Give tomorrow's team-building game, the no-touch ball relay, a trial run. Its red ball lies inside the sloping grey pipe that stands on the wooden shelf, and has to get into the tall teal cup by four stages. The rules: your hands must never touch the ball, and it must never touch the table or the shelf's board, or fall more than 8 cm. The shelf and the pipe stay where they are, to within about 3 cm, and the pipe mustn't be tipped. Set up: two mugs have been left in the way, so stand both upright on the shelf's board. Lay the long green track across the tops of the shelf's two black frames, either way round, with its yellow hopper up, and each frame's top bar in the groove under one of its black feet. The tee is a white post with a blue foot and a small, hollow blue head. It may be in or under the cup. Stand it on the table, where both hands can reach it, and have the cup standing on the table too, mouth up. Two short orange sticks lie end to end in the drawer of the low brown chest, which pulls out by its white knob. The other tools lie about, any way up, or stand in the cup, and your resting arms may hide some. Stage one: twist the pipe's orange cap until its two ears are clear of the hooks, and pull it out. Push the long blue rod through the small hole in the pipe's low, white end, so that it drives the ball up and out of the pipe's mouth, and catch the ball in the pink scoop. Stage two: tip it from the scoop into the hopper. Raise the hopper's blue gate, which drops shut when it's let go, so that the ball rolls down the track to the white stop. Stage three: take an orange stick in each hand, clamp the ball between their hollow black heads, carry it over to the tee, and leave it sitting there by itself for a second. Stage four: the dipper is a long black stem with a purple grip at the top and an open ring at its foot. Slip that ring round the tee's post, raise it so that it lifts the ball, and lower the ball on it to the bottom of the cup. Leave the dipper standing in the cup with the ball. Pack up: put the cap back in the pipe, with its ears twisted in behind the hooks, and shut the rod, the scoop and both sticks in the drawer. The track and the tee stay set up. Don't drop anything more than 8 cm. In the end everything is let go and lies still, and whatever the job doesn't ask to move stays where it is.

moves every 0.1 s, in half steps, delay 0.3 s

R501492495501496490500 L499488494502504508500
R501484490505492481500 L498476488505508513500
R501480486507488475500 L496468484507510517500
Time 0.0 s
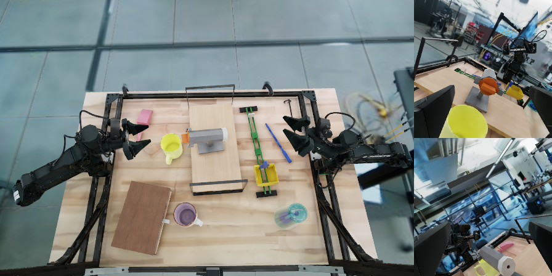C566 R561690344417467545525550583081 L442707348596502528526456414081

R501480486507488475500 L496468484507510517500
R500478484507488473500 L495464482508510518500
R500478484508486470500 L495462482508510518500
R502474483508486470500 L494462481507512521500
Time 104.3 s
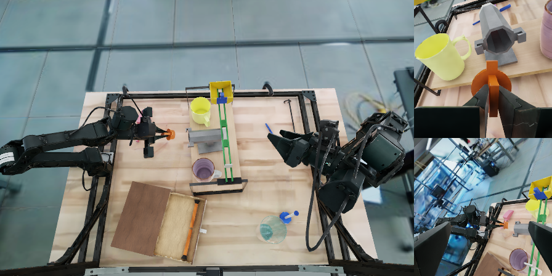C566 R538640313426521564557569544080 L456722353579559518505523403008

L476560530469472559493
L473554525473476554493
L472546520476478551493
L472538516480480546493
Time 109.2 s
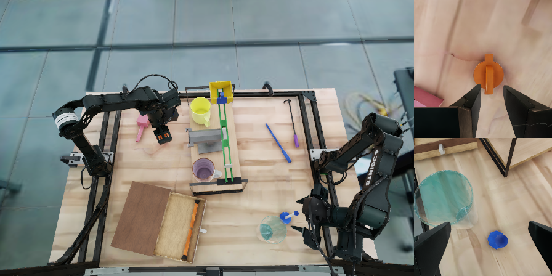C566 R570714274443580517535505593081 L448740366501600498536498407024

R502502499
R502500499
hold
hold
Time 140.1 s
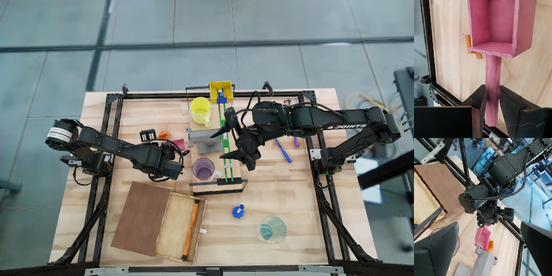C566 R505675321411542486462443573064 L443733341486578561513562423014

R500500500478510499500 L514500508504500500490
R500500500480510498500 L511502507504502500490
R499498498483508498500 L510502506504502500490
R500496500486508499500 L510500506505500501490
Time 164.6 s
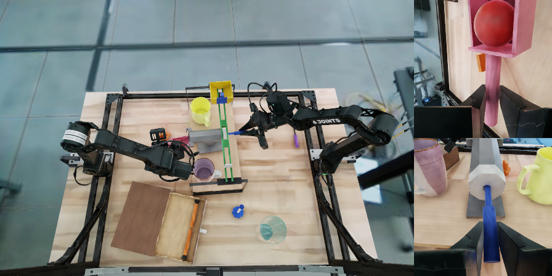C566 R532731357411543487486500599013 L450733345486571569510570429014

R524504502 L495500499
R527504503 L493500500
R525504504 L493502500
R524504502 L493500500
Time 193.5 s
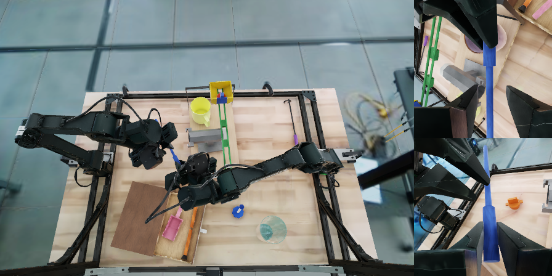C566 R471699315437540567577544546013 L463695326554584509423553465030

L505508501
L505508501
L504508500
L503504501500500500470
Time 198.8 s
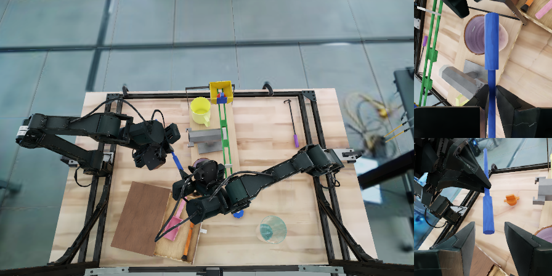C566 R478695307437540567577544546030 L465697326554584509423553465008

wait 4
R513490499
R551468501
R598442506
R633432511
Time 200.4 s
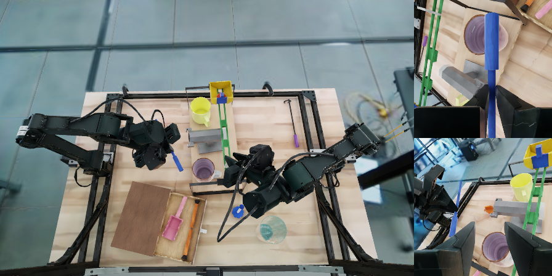C566 R512677312437540567577545545030 L465697326554584509423553465008

L501504495499502503494
L509512479496508509494
L518522455494518517494
L523532432493526527494
L524544413491532533494
L519554397490536538494
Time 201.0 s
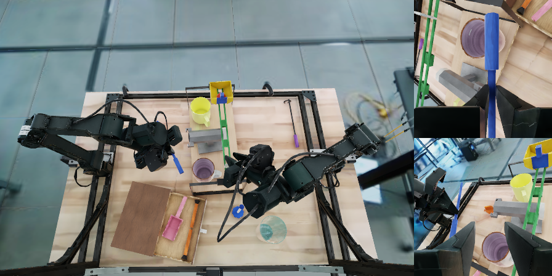C566 R513677312437540567577545545030 L466699324551586505419549467008

L513562386488538544494
L503568381487538546494
L494570381487536546494
L483572385489534545494
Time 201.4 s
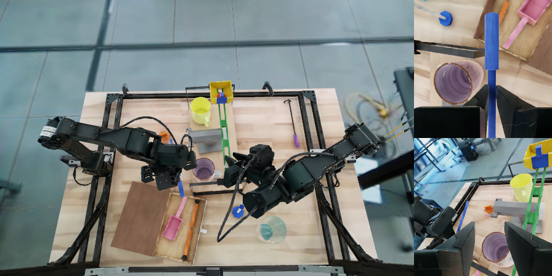C566 R513677312437540567577545545030 L470708306528596490405526484008

L476568394492530542494
L471562408494526538494
L471552425496520532494
L476540447496514525494
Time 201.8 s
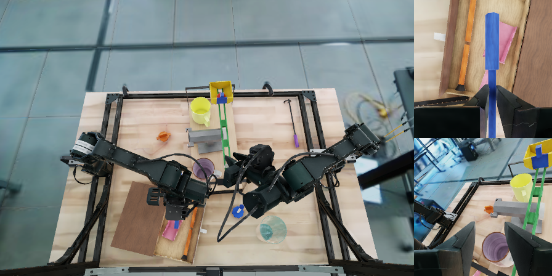C566 R513677312437540567577545545030 L469722283493598480400494507008

L484524468497508515494
L496510489499504505494
hold
hold
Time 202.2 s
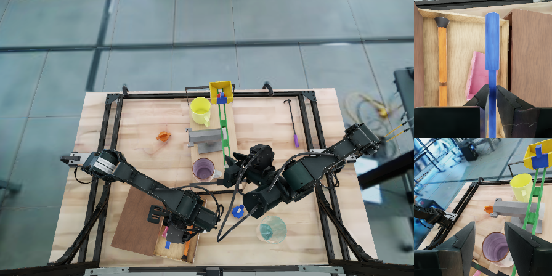C566 R513677312437540567577545545030 L464732269470593479405474520008

hold
hold
L516524488
L544568468
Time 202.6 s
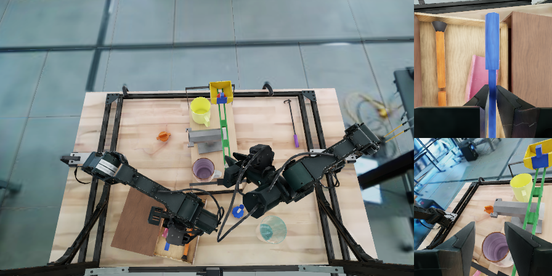C566 R513677312437540567577545545030 L464733269469593478406473521008

L548582463
L528548480
L509512495
hold
hold
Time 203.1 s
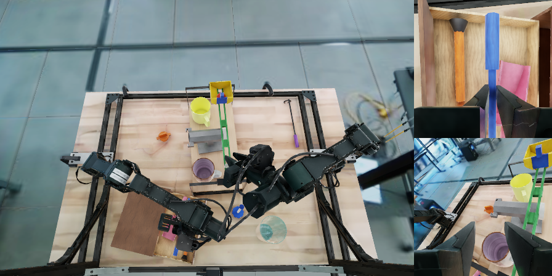C566 R513677312437540567577545545030 L470744264469593479406473522008

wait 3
L499508498
L499518498
L498524501
L499524503502500499494
L501524502
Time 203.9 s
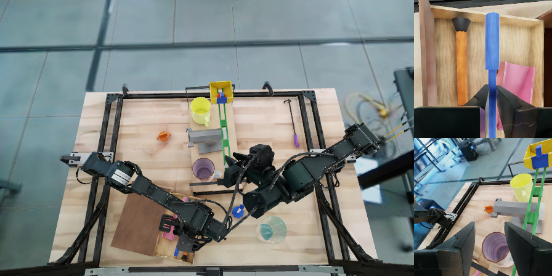C566 R513677312437540567577545545030 L470746264468592479406473522008

L502524499
L500522500
L501518502
L501510502500500500514
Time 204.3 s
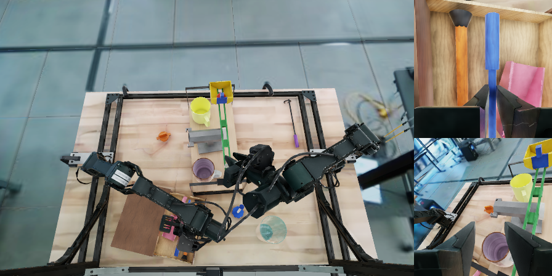C566 R513677312437540567577545545030 L470750264469593479406473522008

L501504502500500500509
L500502500500500500506
hold
hold
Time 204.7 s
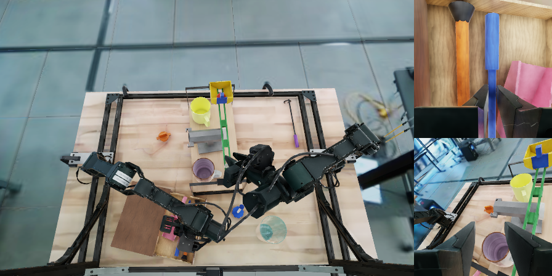C566 R513677312437540567577545545030 L470753264469593479406473522017

hold
L500482500
L498462501
L498456501
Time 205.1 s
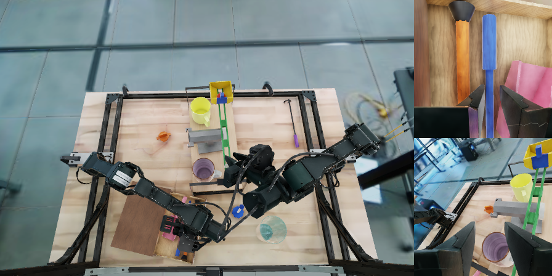C566 R513677312437540567577545545030 L470753264469593479406473522016

L499456503
L499476503
L500492500
hold
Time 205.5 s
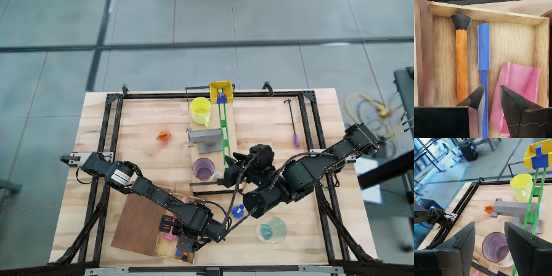C566 R513677312437540567577545545030 L470745264469593479406474522016

hold
hold
hold
hold
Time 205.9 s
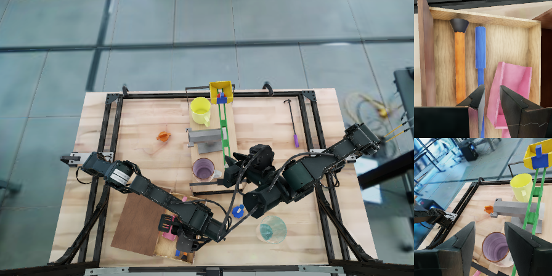C566 R513677312437540567577545545030 L470744264469593479406473522016

R495504515502504496500
R485514555513516490500
R475524606522530483500
R474534648532542475500
R485540675534548467500
R497544681532548463500
R511540669526544465500
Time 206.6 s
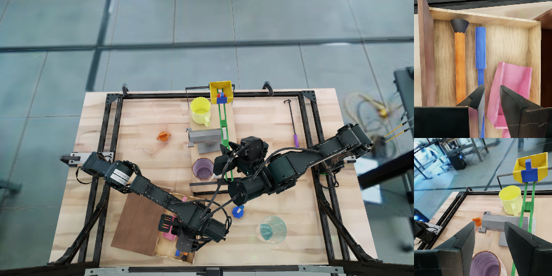C566 R509681327451537579586534538030 L470744264469593479406473522016

R517532635520536470500
R516520585512524481500
R507508533505510493500
R501500506
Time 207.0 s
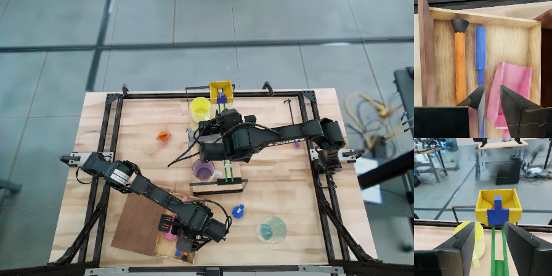C566 R508690361486526596599505513030 L470744264469593479406473522016

R500500500
hold
hold
hold
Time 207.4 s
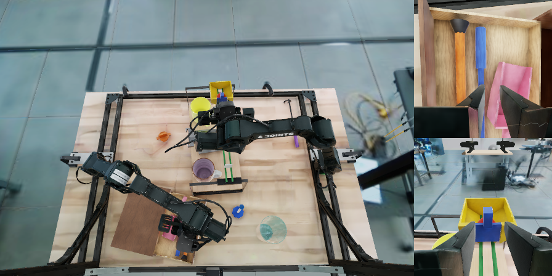C566 R509692369495523597600499506030 L470744264469593479406473522016

hold
R499504510
R499506522
R498508529
R498508529497500499500
R498508524
R498506524
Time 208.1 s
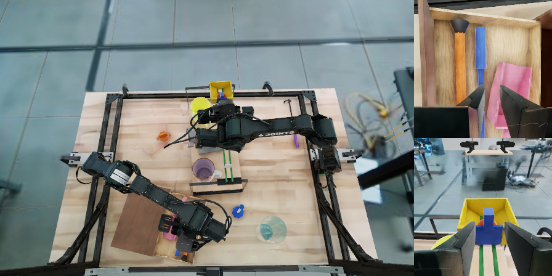C566 R509693372495523597600499506030 L470744264469593479406473522016

R498504517
R499504514
R500504516
R499502510
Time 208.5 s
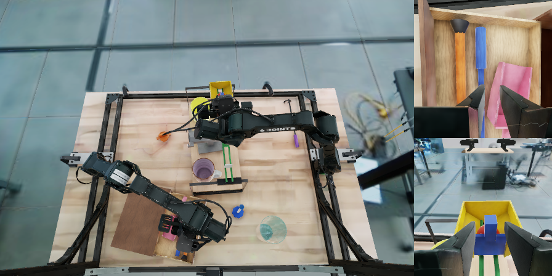C566 R508695377495524597600498506030 L470744264469593479406473522016

R500500504500500500470
R499500498500500500470
R500500500500500500482
R500498500500500500489
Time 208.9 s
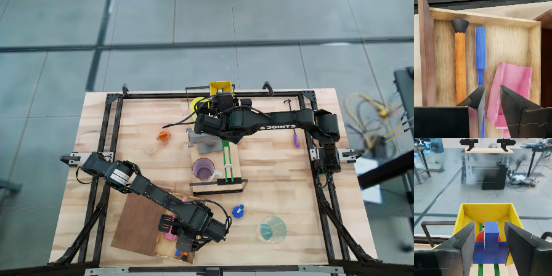C566 R508696379495524597600498506024 L470744264469593479406473522016

R500498500500500500489
R500498500501500502489
R500488500
R502478499
R502468499
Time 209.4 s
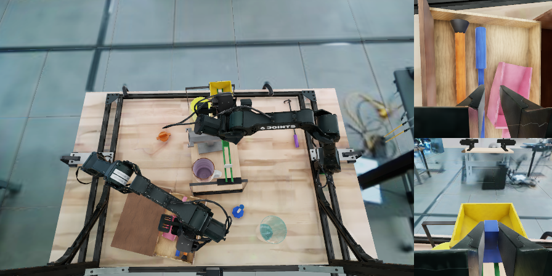C566 R508695379495524597600498506012 L470744264469593479406473522016

R501466502
R501470502
R502474499
R500484500
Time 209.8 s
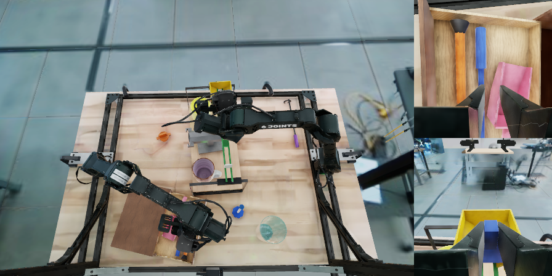C566 R508691379495524597600498506012 L470744264469593479406473522016

R500492500
hold
hold
hold
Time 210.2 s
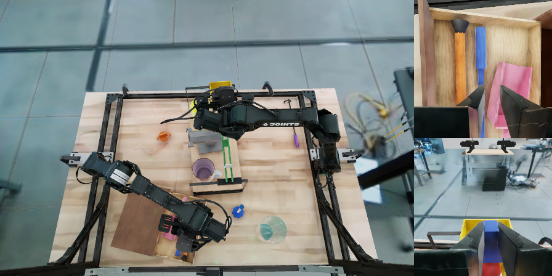C566 R508687379495524597600499506012 L470744264469593479406473522016

hold
hold
hold
hold
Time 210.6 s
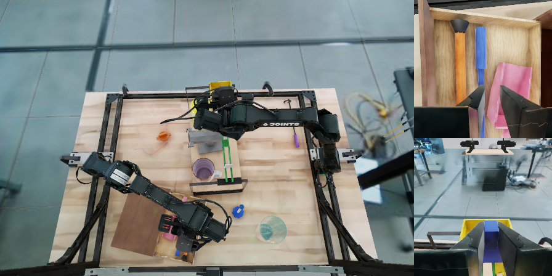C566 R508687379495524597600499506012 L470744264469593479406473522016

hold
hold
hold
hold
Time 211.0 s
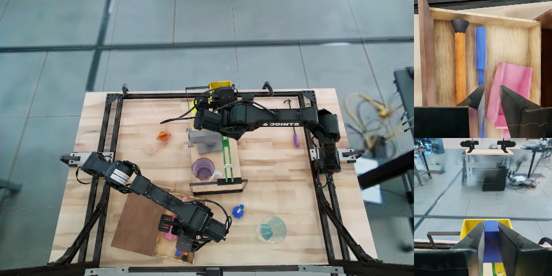C566 R508687379495524597600499506012 L470744264469593479406473522016

hold
hold
hold
hold
